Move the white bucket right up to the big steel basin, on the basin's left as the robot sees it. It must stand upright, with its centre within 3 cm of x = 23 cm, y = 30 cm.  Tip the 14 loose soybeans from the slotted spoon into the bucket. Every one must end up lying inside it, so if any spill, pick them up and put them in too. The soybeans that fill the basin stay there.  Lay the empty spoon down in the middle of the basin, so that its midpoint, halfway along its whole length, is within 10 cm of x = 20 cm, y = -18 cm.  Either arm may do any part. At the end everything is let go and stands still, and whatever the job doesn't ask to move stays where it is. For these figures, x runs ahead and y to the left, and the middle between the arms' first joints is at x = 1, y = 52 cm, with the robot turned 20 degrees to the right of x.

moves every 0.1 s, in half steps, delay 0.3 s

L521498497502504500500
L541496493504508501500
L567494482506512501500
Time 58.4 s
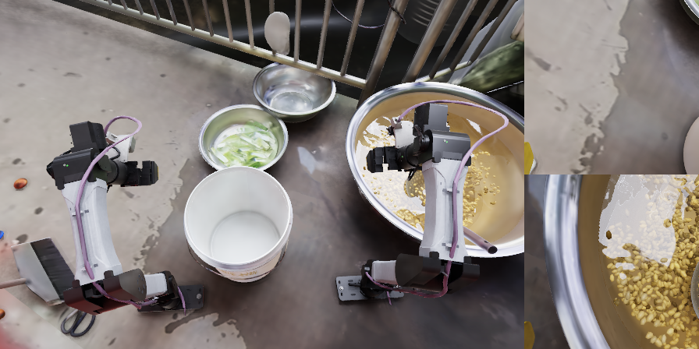C559 R586669363498589545600499506094 L408668354499588547600499504094

L578486474512512500500
L576482471514510500500
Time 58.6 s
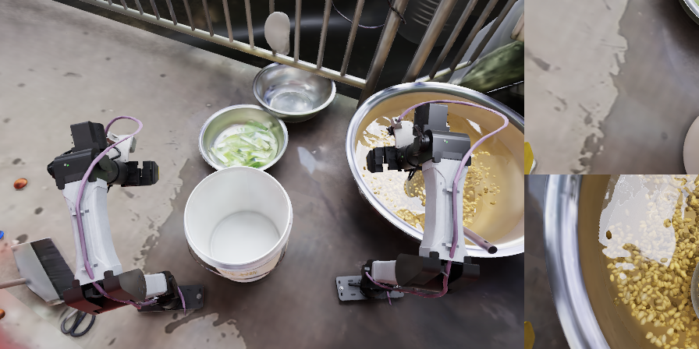C559 R586669363498589545600499506094 L411668354500589546600499501094

L573482467516510498500
L569486466514510498500
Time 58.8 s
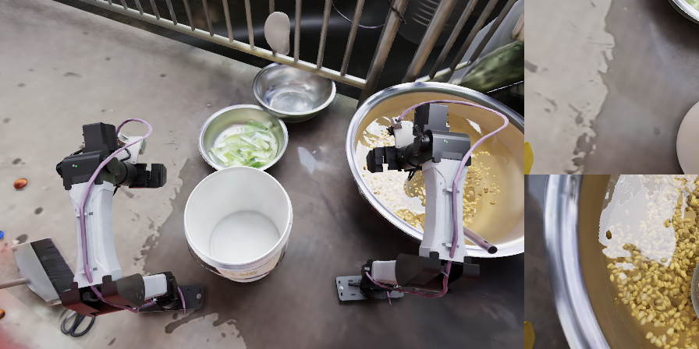C559 R586669363498589545600499506094 L418668352503588547600499495094

L569490464515510496500
L543488477512502498500
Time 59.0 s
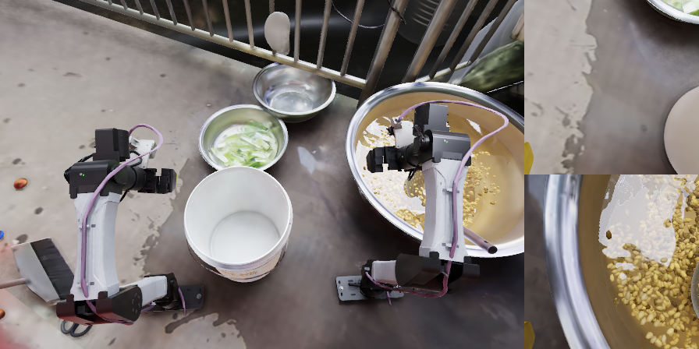C559 R586669363498589545600499506094 L425667349507587550599499489094

L537488476513502496500
L533490476513500494500
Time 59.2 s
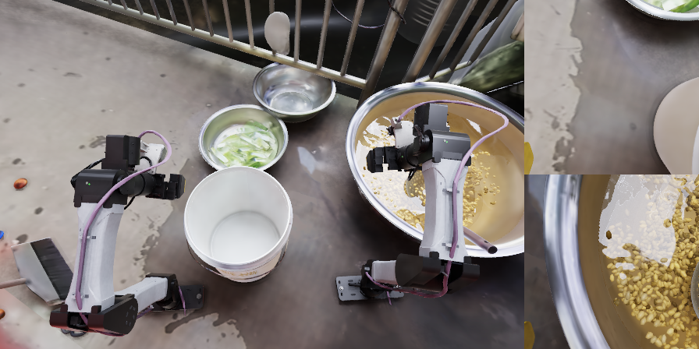C559 R586669363498589545600499506094 L432667345510585551598499483094

L538494471513504494500
L534490472511504491500
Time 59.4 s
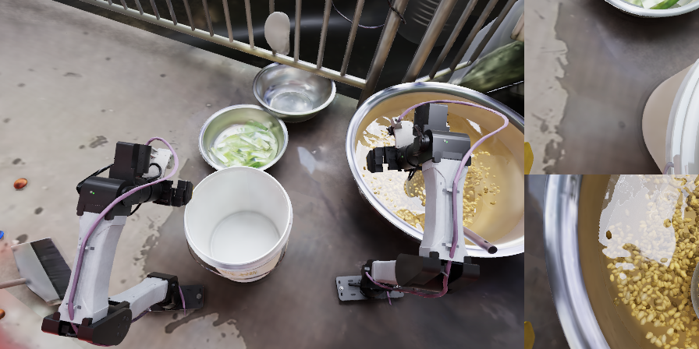C559 R586669363498589545600499506094 L435667343512584553598499480094

L525488481511500493500
L513490494509496495500
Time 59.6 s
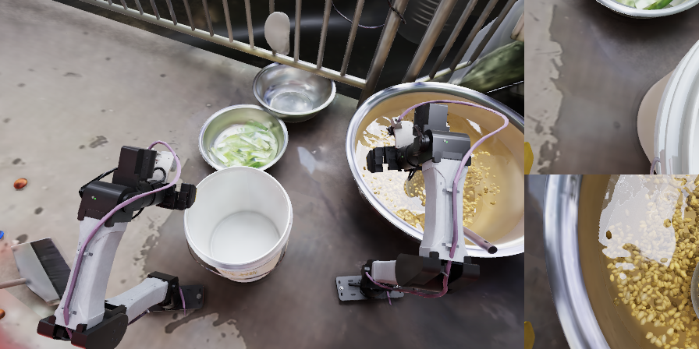C559 R586669363498589545600499506094 L439667340515583553597498476094

L509494495509496495500
L507492495509498495500
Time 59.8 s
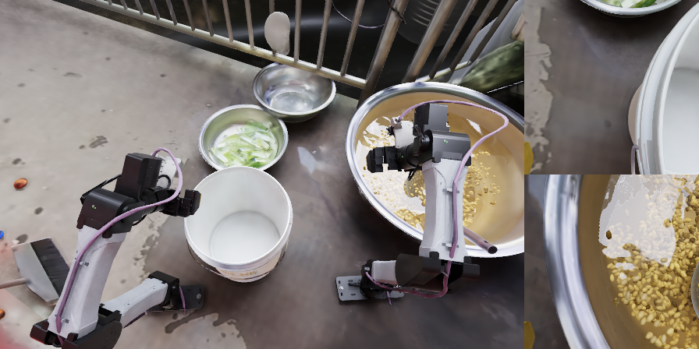C559 R586669363498589545600499506094 L442667337518582555596497474094

L509490491509500495500
L511488489509500495500
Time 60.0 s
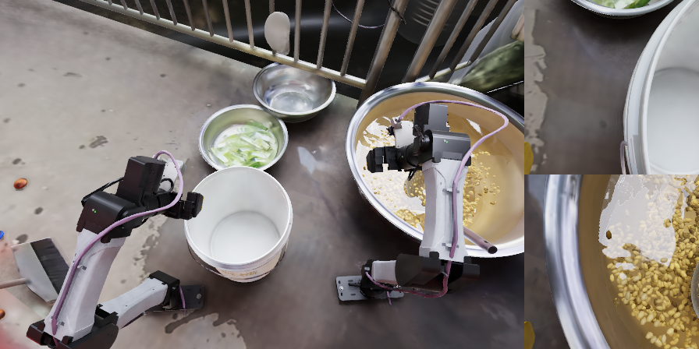C559 R586669363498589545600499506094 L443667337518582555596496474094

L511492491509500495500
L509494491507500495500
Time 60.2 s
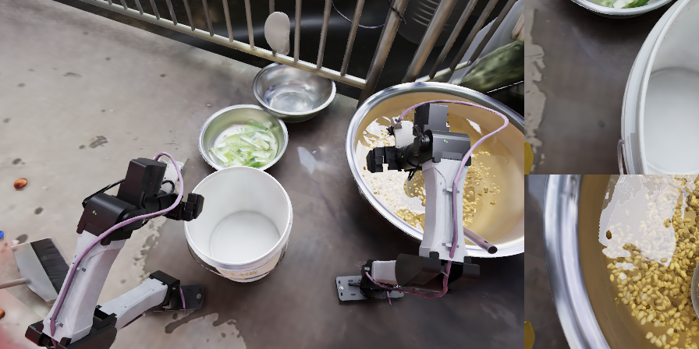C559 R586669363498589545600499506094 L444667335520581556596496472094

L507492495507498495500
L504490501506496497500
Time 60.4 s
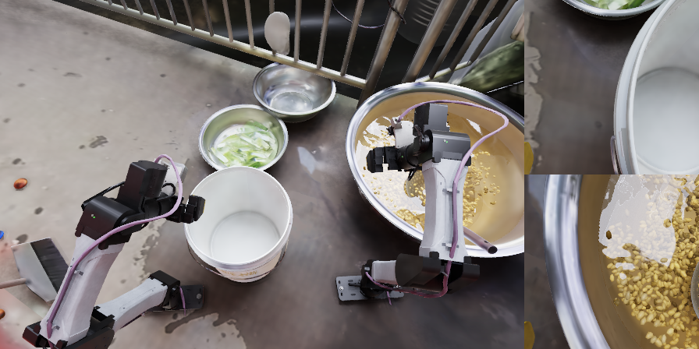C559 R586669363498589545600499506094 L445667334521580556595495471094

L502492502506496497500
L499492506506496499500
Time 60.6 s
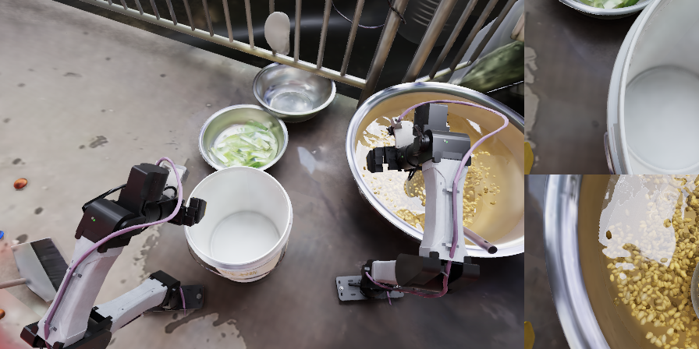C559 R586669363498589545600499506094 L446667333522580556595495470094

L497492506506496499500
L497492506506496497500
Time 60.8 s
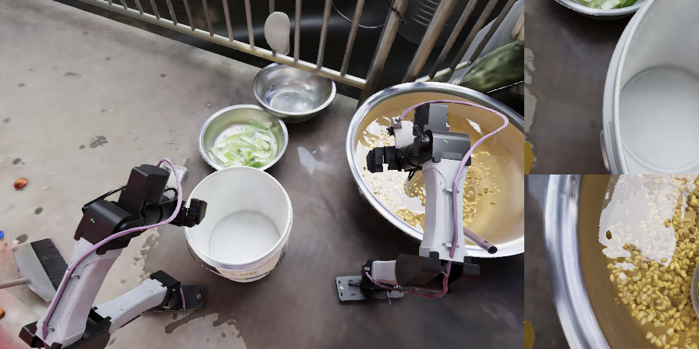C559 R586669363498589545600499506094 L446667333522580556595495470094

L499492504506496497500
L499492504
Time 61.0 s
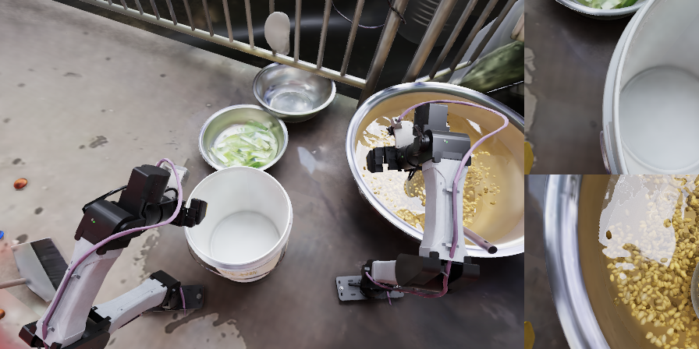C559 R586669363498589545600499506094 L446667333522580556595495470094

L500494502
L500498502
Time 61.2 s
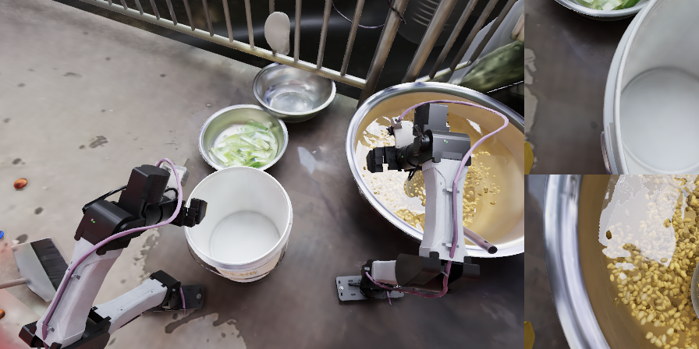C559 R586669363498589545600499506094 L446666333522579557595495470094

hold
hold
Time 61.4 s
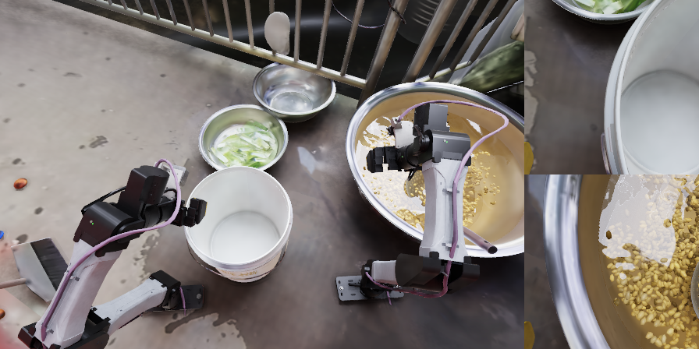C559 R586669363498589545600499506094 L446666333522578559596495471094

hold
L504516513
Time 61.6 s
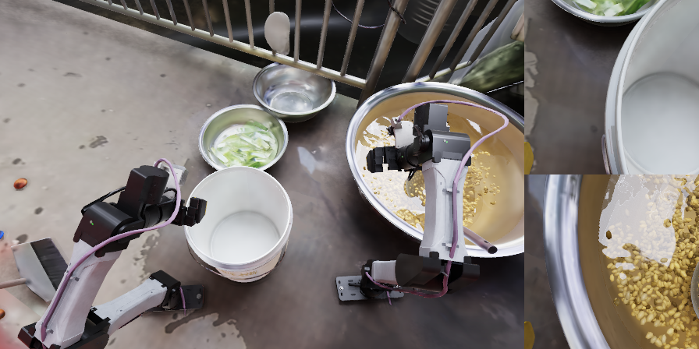C559 R586669363498589545600499506094 L446666334522578559596495472094

L511530528
L517548544498502502461
L521556555500502500461
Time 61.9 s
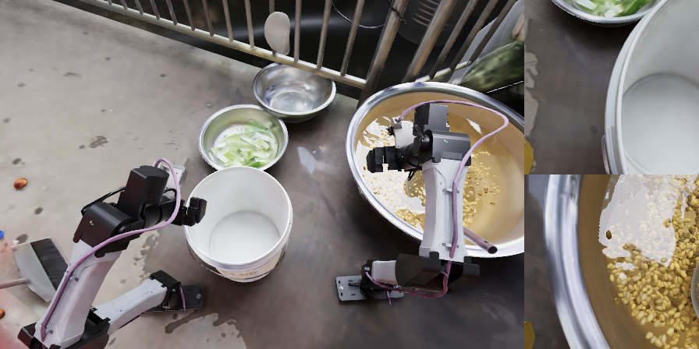C559 R586669363498589545600499506094 L446666334522578559596494472094

L518542551502502498479
L518536547504504497479
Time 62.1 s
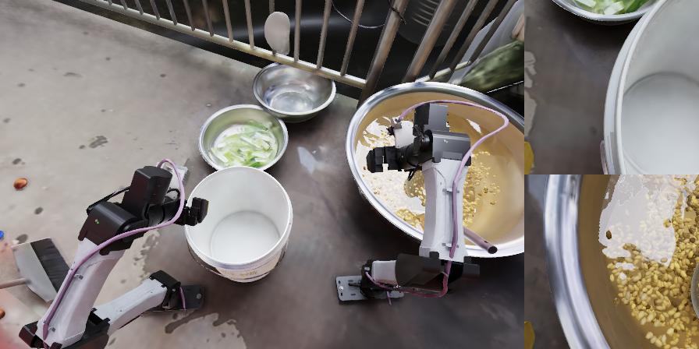C559 R586669363498589545600499506094 L447670336521578558596495472076

L519528543504504497480
L514516530504504497460
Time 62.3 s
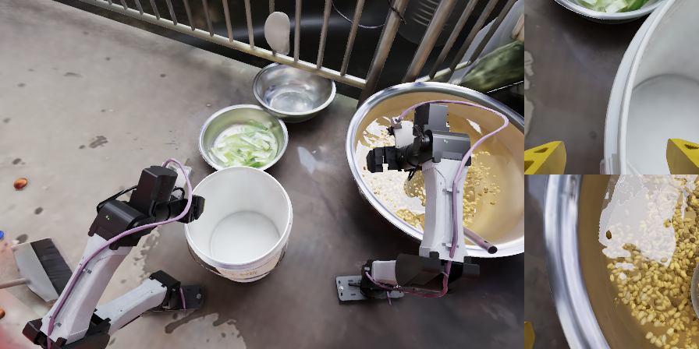C559 R586669363498589545600499506094 L448676339520579558596495473056

L510504519504504497463
L504502513502504500478
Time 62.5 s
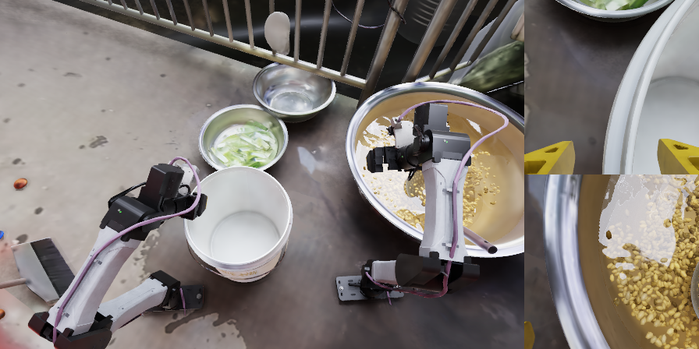C559 R586669363498589545600499506094 L449679342520579557596495473037

L498504512502500500493
L498504512502500500493
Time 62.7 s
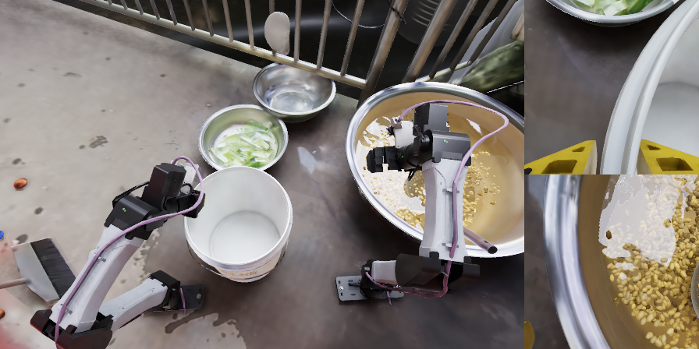C559 R586669363498589545600499506094 L450679343522579558596494472014

L498504512502500500493
L500486512500500498493
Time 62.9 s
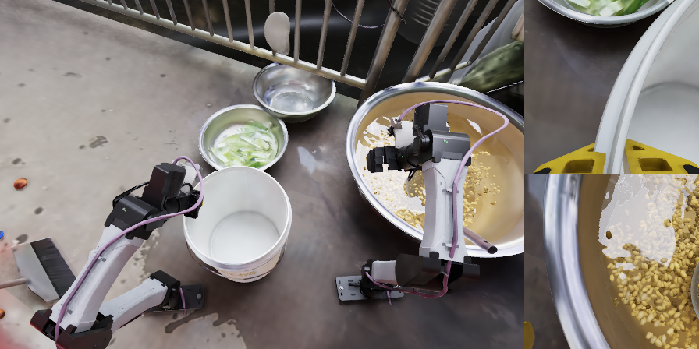C559 R586669363498589545600499506094 L450679343523578558595494471007

L500466512499500496493
L501444510499500492493
L499420506500498488493
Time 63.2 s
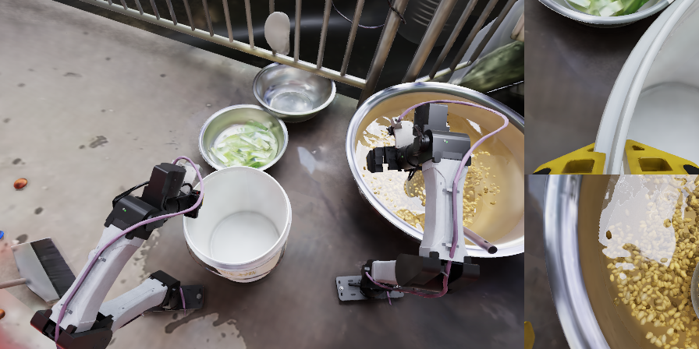C559 R586669363498589545600499506094 L450679343523578558595494470007

L498414498502498486493
L507406495504500480493
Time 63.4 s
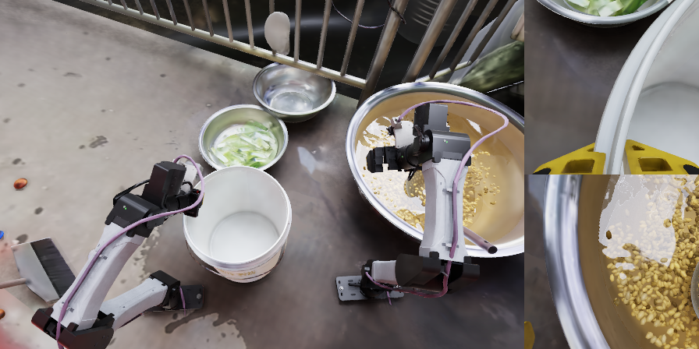C559 R586669363498589545600499506094 L451679345522580556595494470007

L519420496507502477493
L524434499509504475493
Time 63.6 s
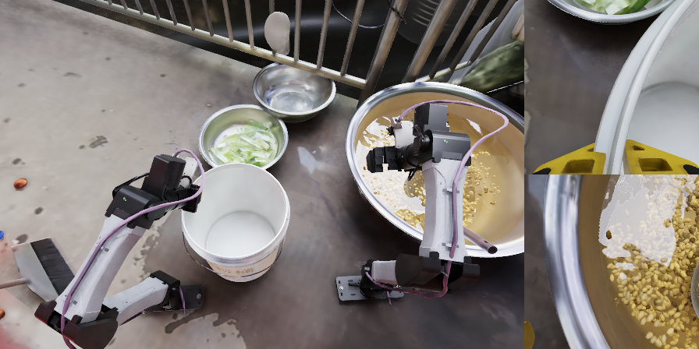C559 R586669363498589545600499506094 L448676345518583554596497473007

L528446502509504473493
L528450502509504473493
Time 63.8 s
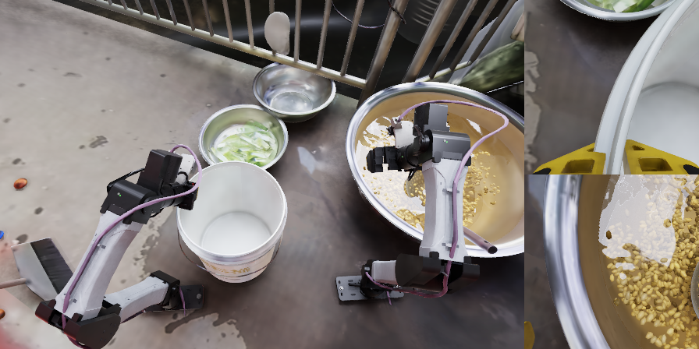C559 R586669363498589545600499506094 L447673345516583553596498473007

L530448504511504473493
L532446504513506473493
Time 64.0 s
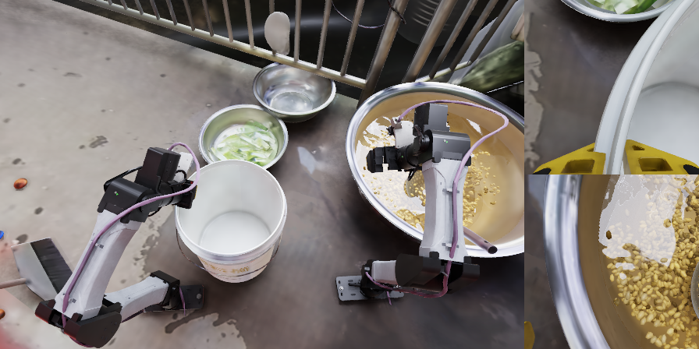C559 R586669363498589545600499506094 L446672345516584552596498474007

L534450504513506473493
L530460504509506475493
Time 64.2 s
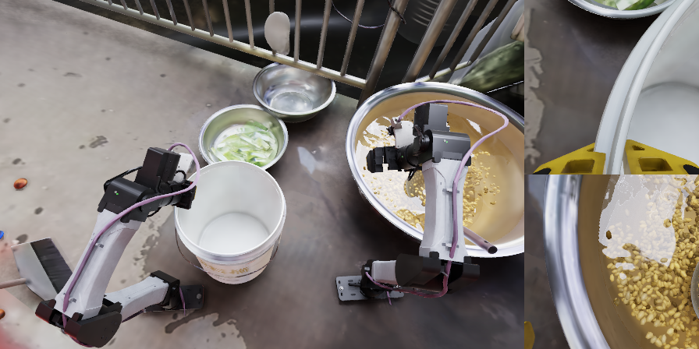C559 R586669363498589545600499506094 L446672344516584552597498474007

L526474501506504481493
L518482500504502484493
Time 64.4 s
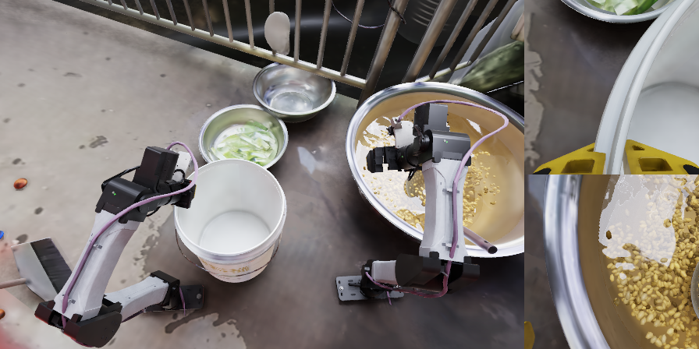C559 R586669363498589545600499506094 L447669345518582554596496473007

L512488500503502490493
L506492499503502494493
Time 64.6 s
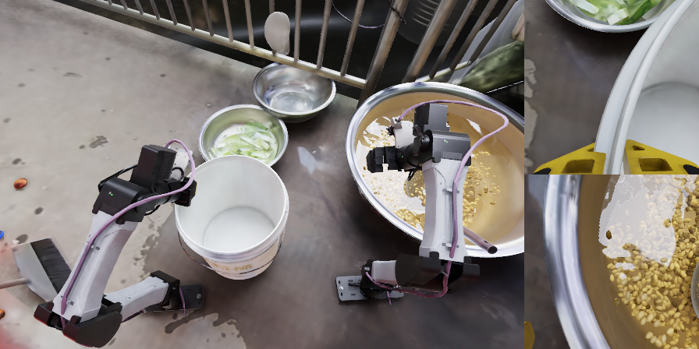C559 R586669363498589545600499506094 L448667345523580555596492473007

L504494501
hold
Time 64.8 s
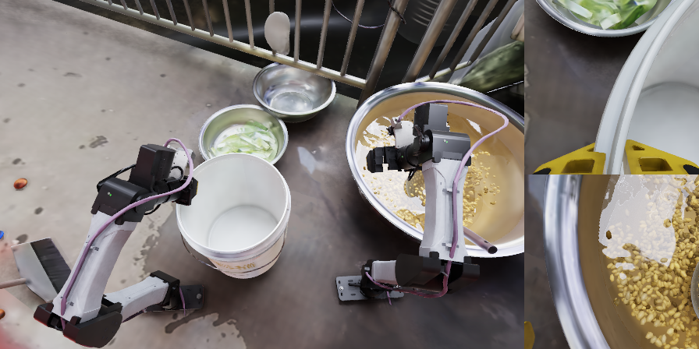C559 R586669363498589545600499506094 L450667345525580555595489472007

hold
L513500510
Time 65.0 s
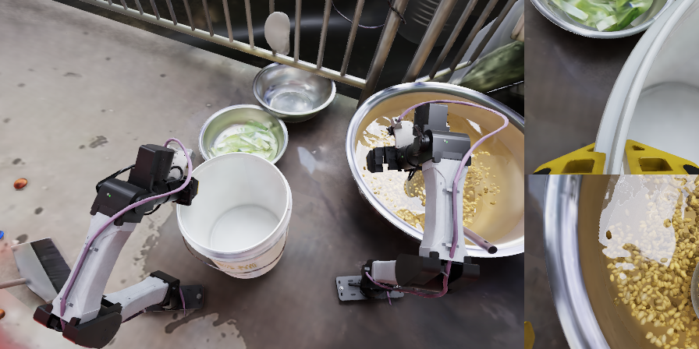C559 R586669363498589545600499506094 L450666345527579555595488471007

L526502519
L548504536
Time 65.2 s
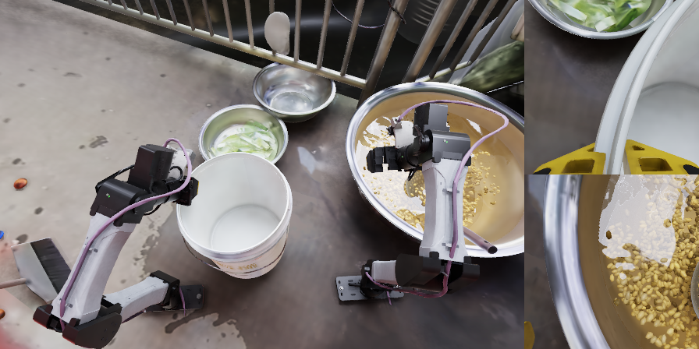C559 R586669363498589545600499506094 L450666345527579555595488471007

L566508551
L550508549501494504493
L550508553503490504493
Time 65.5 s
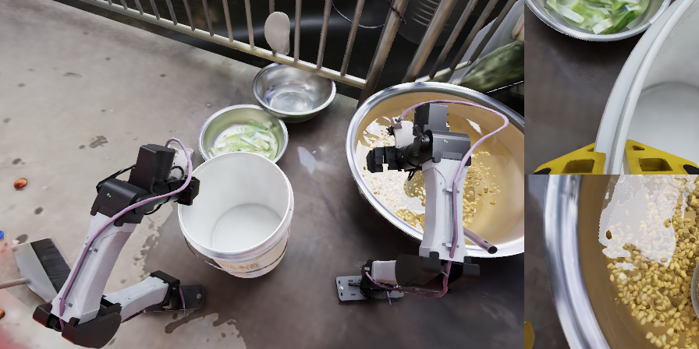C559 R586669363498589545600499506094 L453666345529578555594487470007

L548502554505488505493
L542500548505490505493
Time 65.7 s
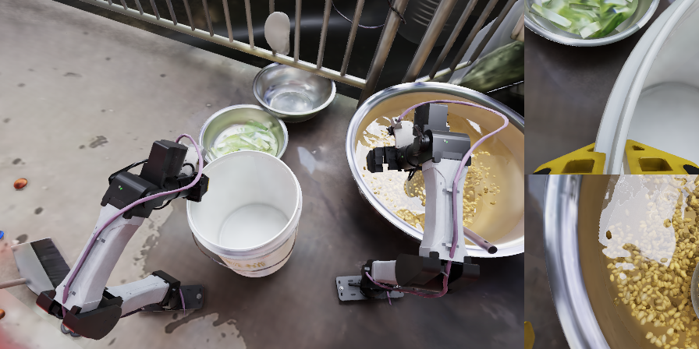C559 R586669363498589545600499506094 L458667348530579553594486468007

L552502553506492503493
L557502556506492503493
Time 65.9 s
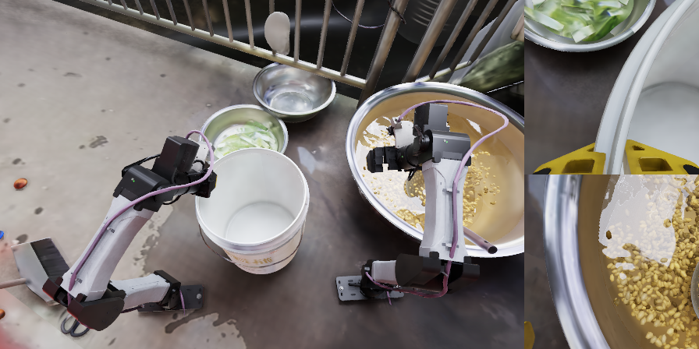C559 R586669363498589545600499506094 L463667351529580553594487469007

L548500550505492505493
L554502553506492503493
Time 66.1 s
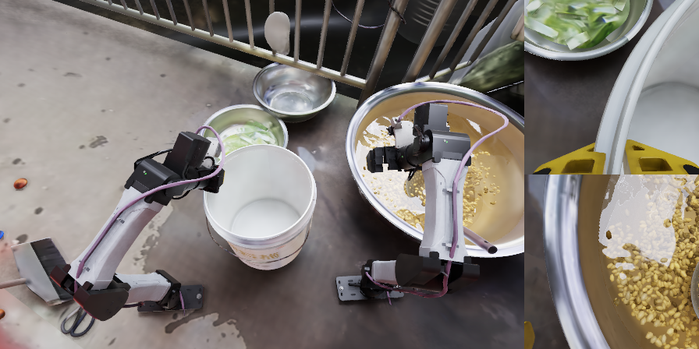C559 R586669363498589545600499506094 L468668355529580553594486469007

L557502556508492503493
L546500548507492505493
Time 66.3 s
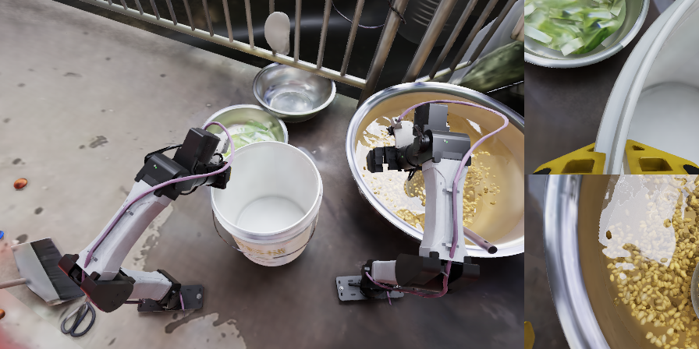C559 R586669363498589545600499506094 L473669358529580552594486469007

L554500551508492503493
L558500554508492503493
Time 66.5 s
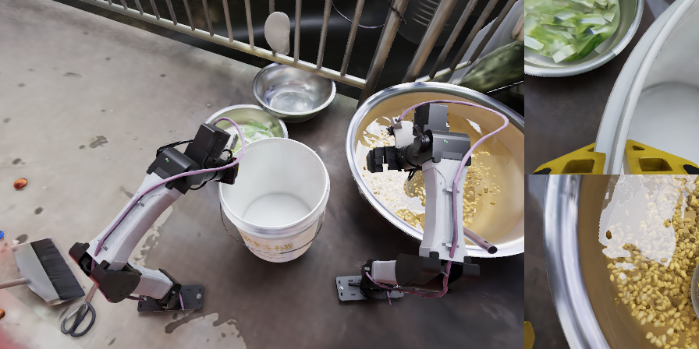C559 R586669363498589545600499506094 L477669361529580552594486470007

L549498546507492505493
L552506549507492505493
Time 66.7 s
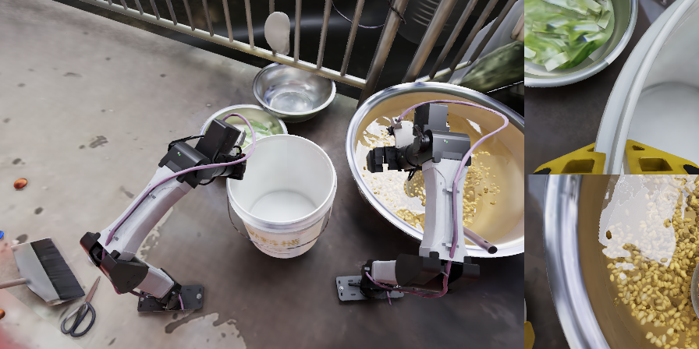C559 R586669363498589545600499506094 L482670364529580552594486470007

L549510544507492505493
L536508537507494507493
